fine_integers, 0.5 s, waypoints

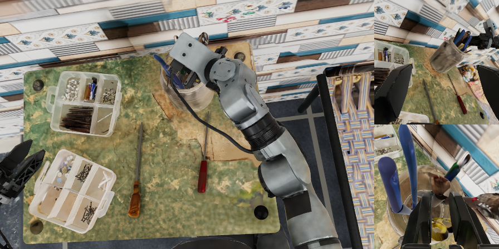R 450 40 184, 55 52 -65, 77 -63 15, 17. L 279 347 232, 76 -63 -16, -43 -67 60, 72. Camera 148 -9 848, 24 9 -97, -7 -99 -11
45040,3973,18359,-23607,-12167,-11789,1664,27912,34747,23227,19217,-368,12819,7224

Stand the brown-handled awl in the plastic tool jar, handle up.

45051,4044,17913,-23671,-12190,-11646,0,27833,34714,23213,19215,-381,12822,7210
